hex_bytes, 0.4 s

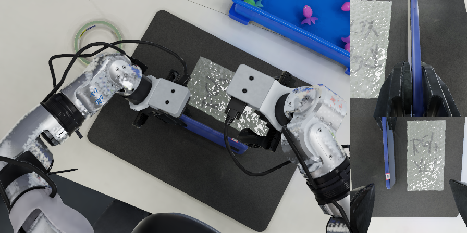R 123 834 162, -36 92 17, 45 1 89, 83. L 15 933 168, 68 64 -35, -45 -1 -90, 9. Camera 990, 0 98 18, 100 0 0

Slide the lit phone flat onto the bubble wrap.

8008008008008008000008AA7A07E3B28803BADFFF
